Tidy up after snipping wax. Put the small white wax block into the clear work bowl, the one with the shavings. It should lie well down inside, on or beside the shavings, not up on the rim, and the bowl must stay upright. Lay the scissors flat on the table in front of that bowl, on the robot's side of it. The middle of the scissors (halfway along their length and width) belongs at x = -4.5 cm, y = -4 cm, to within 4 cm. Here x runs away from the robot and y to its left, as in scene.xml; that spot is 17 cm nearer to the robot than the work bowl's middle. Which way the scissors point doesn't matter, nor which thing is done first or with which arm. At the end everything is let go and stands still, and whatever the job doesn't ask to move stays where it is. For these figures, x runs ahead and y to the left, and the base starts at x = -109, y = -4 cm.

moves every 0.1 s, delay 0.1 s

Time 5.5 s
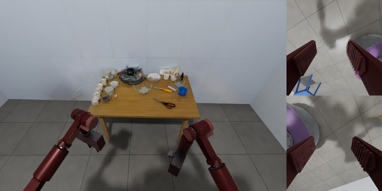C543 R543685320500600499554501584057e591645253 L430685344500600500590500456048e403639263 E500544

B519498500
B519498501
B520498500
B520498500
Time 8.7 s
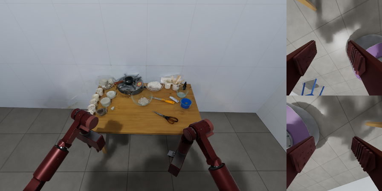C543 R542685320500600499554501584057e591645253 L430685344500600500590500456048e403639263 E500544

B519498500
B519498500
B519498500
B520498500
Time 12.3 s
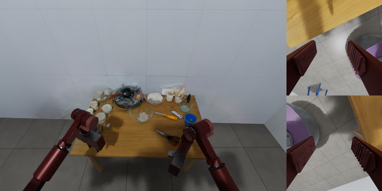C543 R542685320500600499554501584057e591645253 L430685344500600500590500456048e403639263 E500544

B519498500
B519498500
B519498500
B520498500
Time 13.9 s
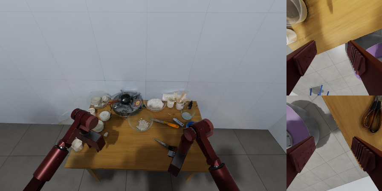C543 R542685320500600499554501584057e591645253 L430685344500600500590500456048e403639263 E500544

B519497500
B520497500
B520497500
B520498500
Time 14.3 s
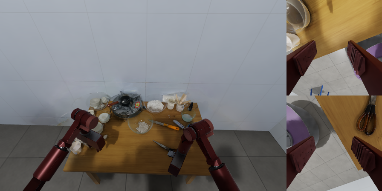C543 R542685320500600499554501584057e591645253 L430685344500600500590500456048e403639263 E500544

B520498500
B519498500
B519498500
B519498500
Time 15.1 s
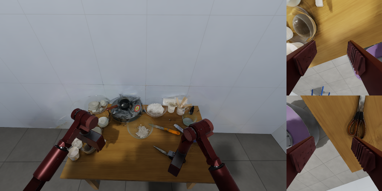C543 R542685320500600499554501584057e591645253 L430685344500600500590500456048e403639263 E500544

B519498500
B519498500
B519498500
B519498500
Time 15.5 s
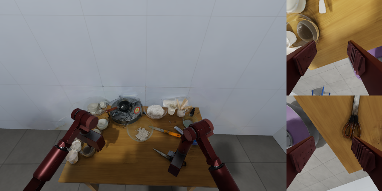C543 R542685320500600499554501584057e591645253 L430685344500600500590500456048e403639264 E500544

B520498500
B520498500
B520498500
B520498500
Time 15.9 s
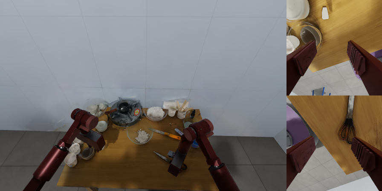C543 R542685320500600499554501584057e591645253 L430685344500600500590500456048e403639263 E500544

B520498500
B519498500
B519498500
B519498500
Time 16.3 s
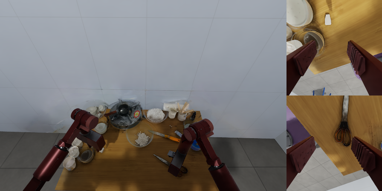C543 R542685320500600499554501584057e591645253 L430685344500600500590500456048e403639263 E500544

B519498500
B515498500
B510498500
B505498500
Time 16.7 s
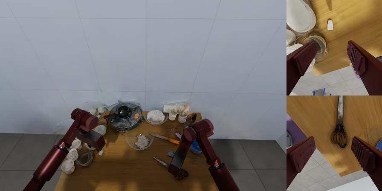C543 R542685320500600499554501584057e591645252 L430685344500600500590500456048e403639263 E500544

hold
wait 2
L501509505500500499495
L501519510499500500495
L501532512499500500492
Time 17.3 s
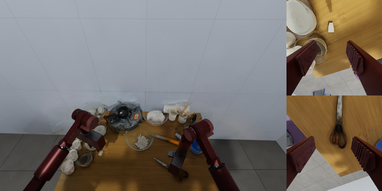C543 R542685320500600499554501584057e591645253 L430688346500600499590500456045e403639264 E500544

L501540514500500500493
L501539510500499500494
L501536506
L501526503
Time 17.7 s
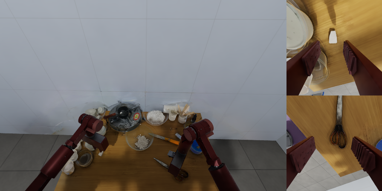C543 R542685320500600499554501584057e591645253 L430704351500600499590499457035e404638265 E500544

L500518501
L500509500
hold
hold
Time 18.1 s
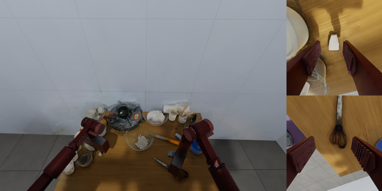C543 R542685320500600499554501584057e591645253 L430710351500600499591499457034e404639265 E500544

hold
R500507503 L501508498
R500514506 L501515496500501500500
R501523507 L500516496
R501529508 L500515498
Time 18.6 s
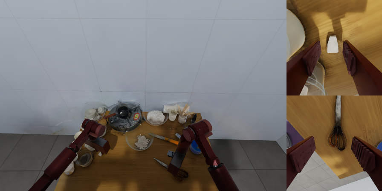C543 R542689322500600499554501584057e591645252 L431714351501600500590499457034e404639264 E500544

R500530507 L500510499
R501531505 L500506500
R501529504 L500503500500501500494
R500526502 L500501500500501500494
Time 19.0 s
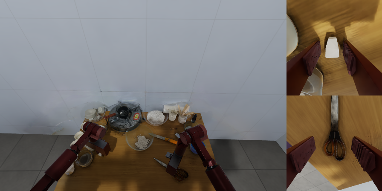C543 R542702326499600500554501584057e591645251 L431718351500600500590499456032e405639264 E500544

R500519501 L500500500500500500469
R500513500 L500500500500500500471
R500507499 L500500500500500500481
L500500500500500500481
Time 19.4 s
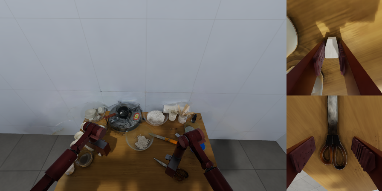C543 R543709326500600499554501584057e591646250 L431718351500600500590499456019e405639264 E500544

L500495500500500500481
L500489500
L500483500
L500479500e493498503
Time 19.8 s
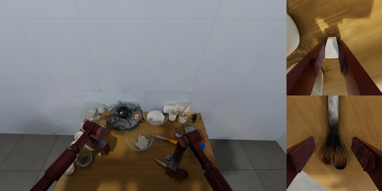C543 R543710326500600499554501584057e591646250 L431715350500600499589500455019e404639264 E500544

L500481500e493498503
L499484499
L499491500
L500498500
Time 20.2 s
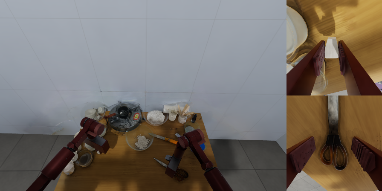C543 R543710326500600499554501584057e591646250 L431708350500600499589500455019e403639265 E500544

hold
hold
R501508499500501500500 L508490503
R501516498 L517479506502501499490
R501518498 L535473512506506496490
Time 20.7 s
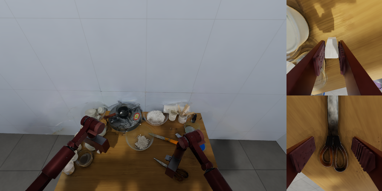C543 R543712326500600500554501584057e591646249 L433705350500600499589499455019e404638265 E500544

R501516499 L549471515508509494490
R500511499 L556476517509509494490
R500507499 L559482518509509494490
R500503500499500500483 L560487518509509493490
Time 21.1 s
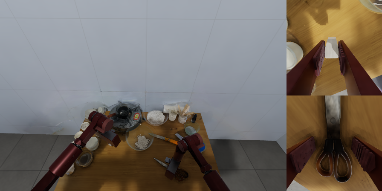C543 R543718325500600499555501584057e591646248 L454694357509599511584498445019e410637268 E500544

R500501500499500500483 L560491518509509493490e511493510
R500500500500500500460 L561499518509510494490e510492511
R500500500500500500460 L559507519509510494490
R500500500500500500468 L553522516507507495490
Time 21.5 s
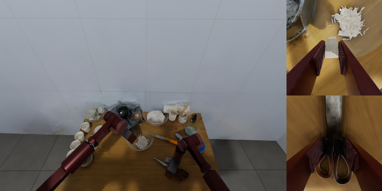C543 R543718326500600499555501584033e591646249 L480692365522595522575499433019e417634272 E500544

R501500500500500500468 L547535513505504497490
R500495500500500500468 L529535508502502498490e510490511
R500490500 L513529504e500492511
R500485500 L502520502
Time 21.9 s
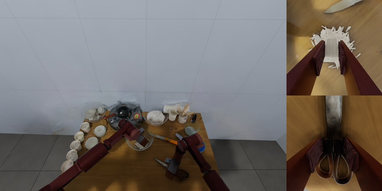C543 R543718325500600498555501584033e591646249 L496705370527592526570499429019e424631274 E500543

R500481500 L501511501
R500482500 L501505500
R500485500
R500493500 Le493498505
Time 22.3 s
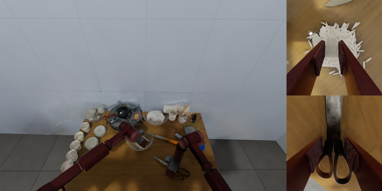C543 R543711324501600498554501584033e591646249 L496710370527593526571499429019e424630276 E500544

Le493498505
hold
hold
hold
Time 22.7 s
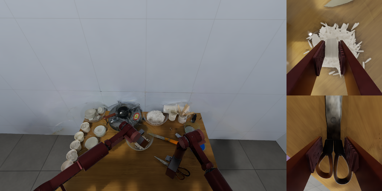C543 R543710324501600498554501584033e591646249 L496710370527593526571500429019e423629277 E500544

hold
hold
hold
hold
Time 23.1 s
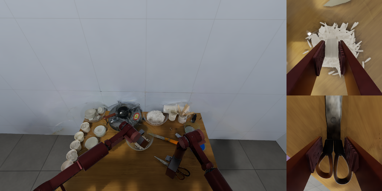C543 R543710324501600498554501584033e591646249 L496710370527593526570500429019e423629277 E500544

hold
R492498501 L500501500500500500521
R484495501 L500501500500500500521
R472493501 L500498500500500500510
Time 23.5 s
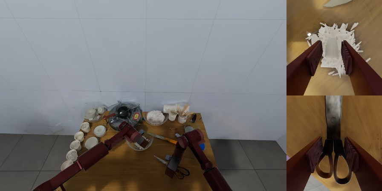C543 R541709325500600499555501584033e589646250 L496710370527593526570500429034e423629277 E500544

R464493502500498500490 L499497500
R461494502 L499484500e487497508
R461496502500498500490 L498471499e482496510
R461499502 L487457498
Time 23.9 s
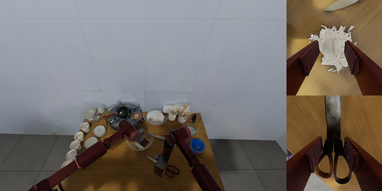C543 R526706326500600498553501585033e580643255 L496705370527593526571499429039e419629278 E500544

R460500503501499500490 L477448497
R460503502501498500490 L462457495
R461506502 L449470492
R466515502 L442481490
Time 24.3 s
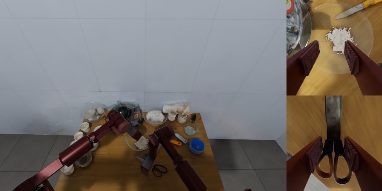C543 R509707327500600499551501586033e569640259 L484685369527592527570500429039e406629279 E500544

R469521501500499500490 L437493488
R481520501e491493509 L439497487
R492519500e499496507 L437501486
R497512501 L453503489
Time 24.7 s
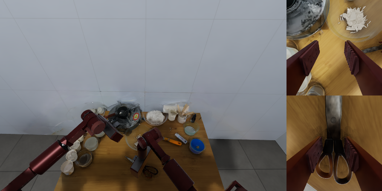C543 R498715327500600499550501586033e561636262 L458681364527592527570500429039e388633271 E500544

R499507500 L467504492
R500503500 L484502496
L496501499
hold
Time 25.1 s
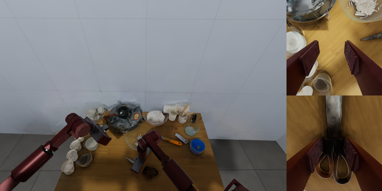C543 R499718328501600499551500586033e561635263 L446682361527593526571500429039e379634266 E500544

hold
R500500500500500500522
R500501500500500500522
R500501499500500500513
hold
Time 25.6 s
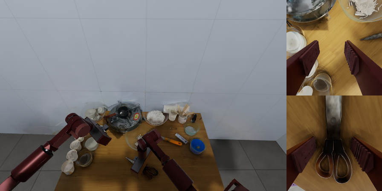C543 R499718328501600499551500586054e561635263 L446682361527593526571500429039e379634266 E500544

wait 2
R501489500
R502479500
R513464496
R524451492
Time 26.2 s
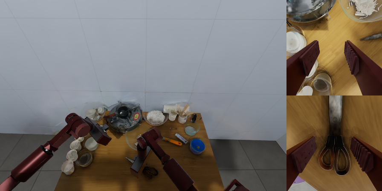C543 R500711327501600499550500586054e563636262 L446682361527593526571500429039e379634266 E500544

R537458487
R548469485
R540481488
R531492490
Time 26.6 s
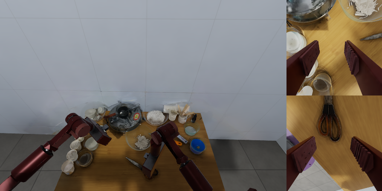C543 R516695323501600500551500586054e574641258 L446682361527593526571500429039e379634266 E500544

R515497495e515504498
R504500498e507500502
R501500500
hold
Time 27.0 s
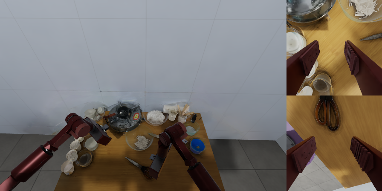C543 R521693320501600499551500586054e580643257 L446682361527593526571500429039e379634266 E500544

hold
hold
hold
hold
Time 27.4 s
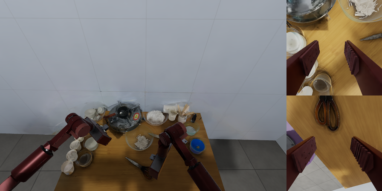C543 R521693320501600499551500586054e580643257 L446682361527593526571500429039e379634266 E500544

hold
hold
hold
hold
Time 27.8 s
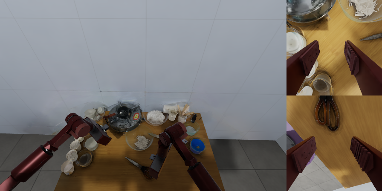C543 R521693320501600499551500586054e580643257 L446682361527593526571500429039e379634266 E500544

hold
hold
hold
hold
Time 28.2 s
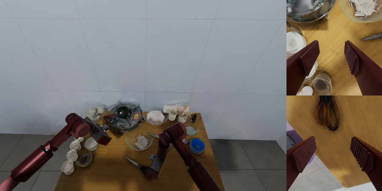C543 R521693320501600499551500586054e580643257 L446682361527593526571500429039e379634266 E500544

done
